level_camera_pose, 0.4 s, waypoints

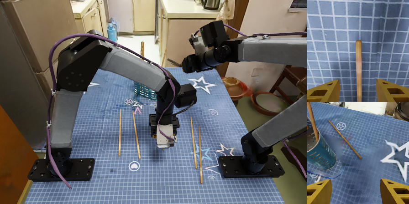R 158 376 663, -28 63 72, 94 1 35, 49. L 37 549 441, -1 100 0, -100 -1 -5, 37. Camera 582, 0 65 76, 100 0 0
R539594416472563572594501535049 L509637360499600500400499495037

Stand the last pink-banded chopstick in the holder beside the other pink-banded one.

R539594416472563573594501535049 L507642360497600499400497494036
